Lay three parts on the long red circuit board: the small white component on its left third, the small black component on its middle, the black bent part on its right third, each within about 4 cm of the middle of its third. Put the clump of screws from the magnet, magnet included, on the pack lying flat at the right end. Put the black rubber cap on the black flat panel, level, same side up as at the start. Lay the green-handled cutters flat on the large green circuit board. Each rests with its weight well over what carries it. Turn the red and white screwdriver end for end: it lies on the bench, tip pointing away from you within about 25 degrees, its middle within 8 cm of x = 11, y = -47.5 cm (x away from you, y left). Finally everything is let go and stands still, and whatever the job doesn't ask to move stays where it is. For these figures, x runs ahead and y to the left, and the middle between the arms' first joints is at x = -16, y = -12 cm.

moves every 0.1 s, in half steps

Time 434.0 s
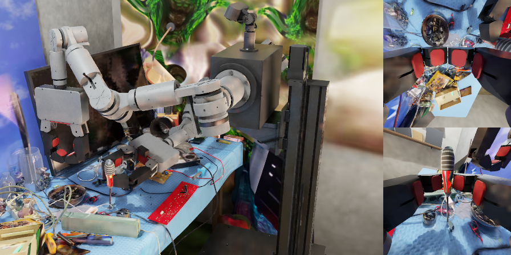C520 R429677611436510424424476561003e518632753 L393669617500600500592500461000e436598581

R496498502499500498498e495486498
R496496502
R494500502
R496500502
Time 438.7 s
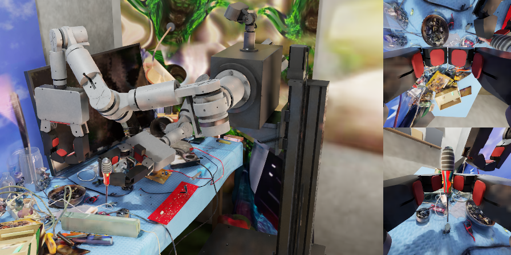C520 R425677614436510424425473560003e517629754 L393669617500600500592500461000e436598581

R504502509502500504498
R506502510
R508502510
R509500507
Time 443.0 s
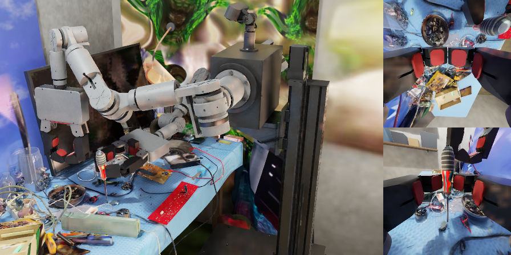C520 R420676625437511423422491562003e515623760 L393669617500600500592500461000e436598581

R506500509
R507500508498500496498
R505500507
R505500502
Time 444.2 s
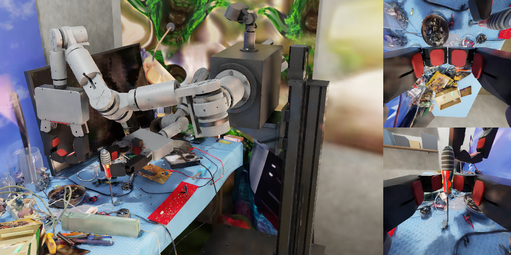C520 R424675626438511422422494562003e515624764 L393669617500600500592500461000e436598581

R504502500
R504500500
hold
R504500500
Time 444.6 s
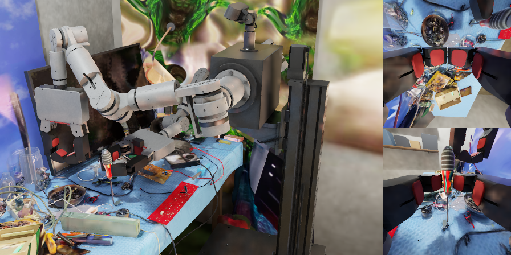C520 R425675626438511422422494562003e515624764 L393669617500600500592500461000e436598581

R504500500
R504500500
R504500500
hold
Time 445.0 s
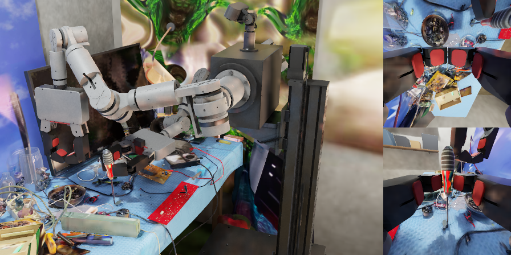C520 R426675626438511422422494562003e515624765 L393669617500600500592500461000e436598581

hold
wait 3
R503500501
R504500500499500498498
R504500500
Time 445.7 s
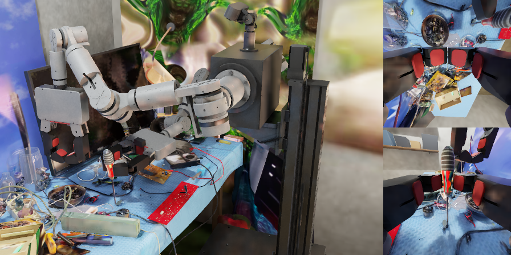C520 R426675626438511422422494562003e515624765 L393669617500600500592500461000e436598581

R505502502
R503502503
R503500501
R505500502
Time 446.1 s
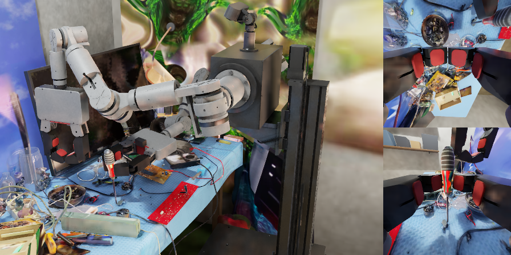C520 R427675627438511422422494562003e516625766 L393669617500600500592500461000e436598581

R505500502499500498498
hold
R503500501
R505500502
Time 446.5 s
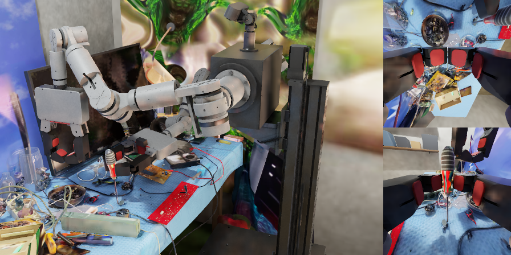C520 R428676627438511422422495562003e516625767 L393669617500600500592500461000e436598581

R505500502
hold
hold
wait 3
R498490501499500498498
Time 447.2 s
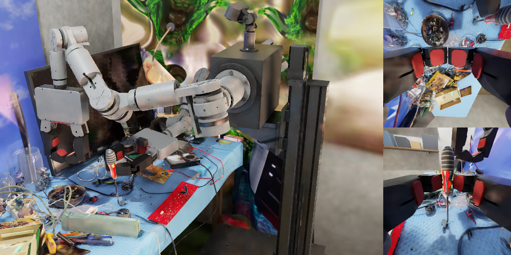C520 R429675627438511422421496562003e516624768 L393669617500600500592500461000e436598581

R496482502
R497476503499500498498
R498472505
R499484503
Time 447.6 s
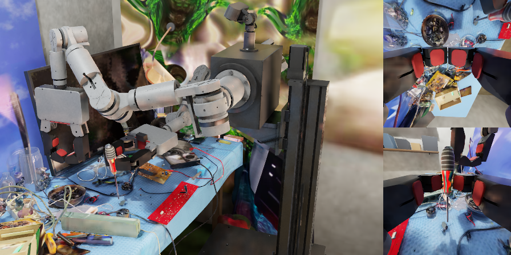C520 R428670628438511422421497562003e515621770 L393669617500600500592500461000e436598581

R502484506499500498498
R510480509498500496498
R511476511e495466515
R509476511500500496498e493462514
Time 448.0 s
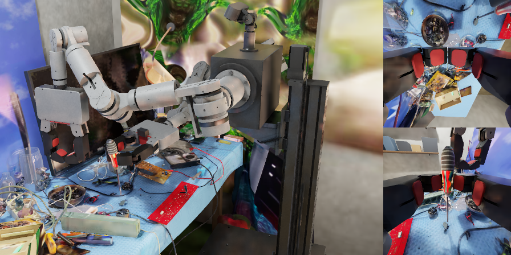C520 R430666629439512422421499562003e514617772 L393669617500600500592500461000e436598581

R506484509
R513492510
R521496513504498498498
R523496514
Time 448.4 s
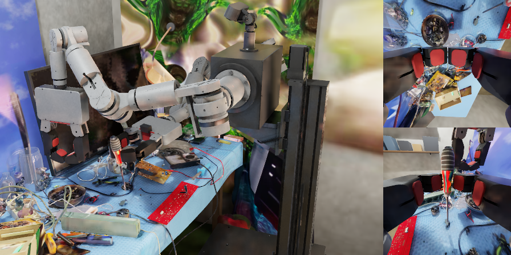C520 R434664631440514422421499561003e514613776 L393669617500600500592500461000e436598581

R524496516503498497498
R523496514
R521498515504498498498
R523496514504496498498e502472516
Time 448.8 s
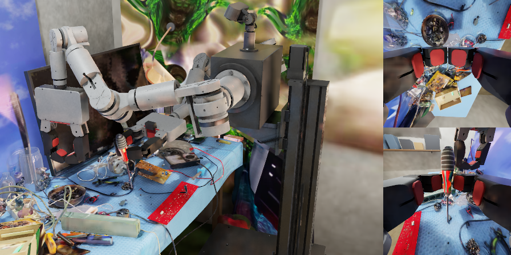C520 R439663634441517421420500560003e515609780 L393669617500600500592500461000e436598581

R519496514
R517496515503496497498
R519496516506494498498
R522496517506494498498
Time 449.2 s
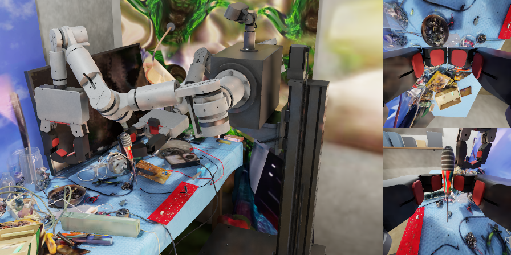C520 R442663637444520420418499557003e516604784 L393669617500600500592500461000e436598581

R522498517504494498498
R523498519504494498498
R523498519506494498498
R522498517505494496498
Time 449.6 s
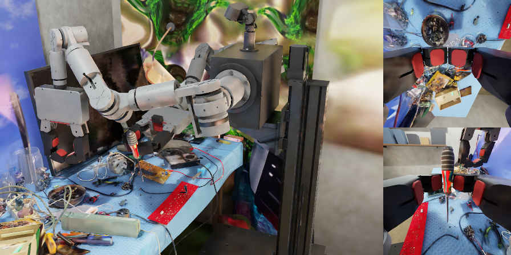C520 R448662641448524418415499553003e518599789 L393669617500600500592500461000e436598581

R513498512504496498498
R514498514504494498498
R518498518506492498498
R521500520506490500498
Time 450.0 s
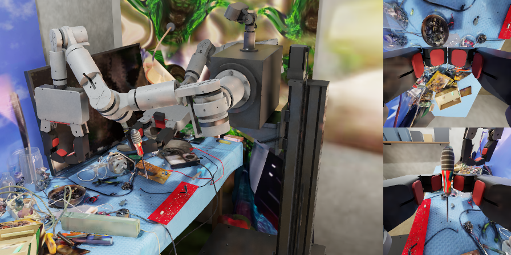C520 R451662644453527416413499549003e520595793 L393669617500600500592500461000e436598581

R519498520506492498498
R519498520506492498498e506444500
R519498520506492500498e505434491
R521494520506490500498
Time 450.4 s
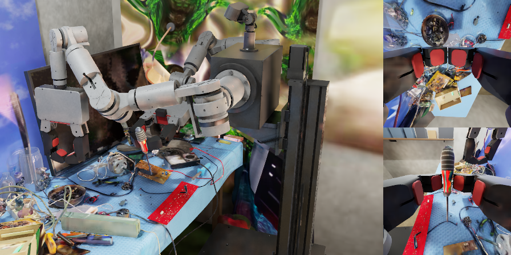C520 R455661649458531415410499544003e521585794 L393669617500600500592500461000e436598581

R513496512504494498498
R513498512504494500498
R518498517506492498498
R519498520507490497498
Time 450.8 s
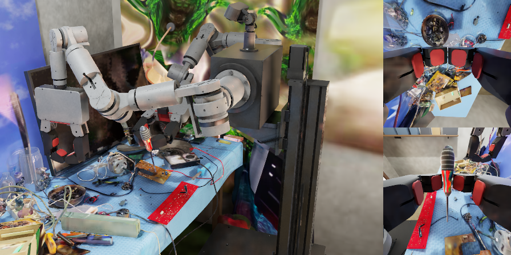C520 R459661652463535414408499539003e523576792 L393669617500600500592500461000e436598581

R521498520506490498498
R521498520506490498498
R521498520508492499498
R518498518506492500498
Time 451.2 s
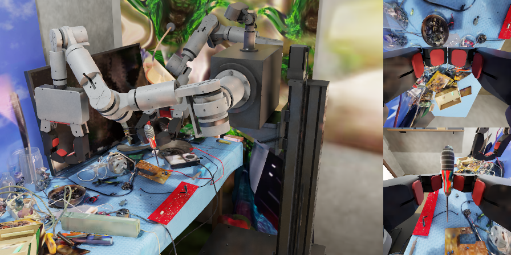C520 R462660656469539413406498533003e524567789 L393669617500600500592500461000e436598581

R517498521506492498498
R519500520506490498498
R519498520506490500498
R519498520506490500498
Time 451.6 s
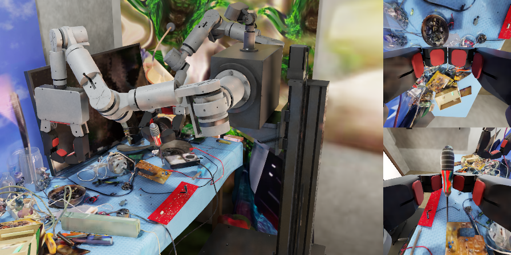C520 R467660660475542413404499527003e526561786 L393669617500600500592500461000e436598581

R519498520506490500498
R519500520506490500498
R516500519506492498498
R515500520506492500498
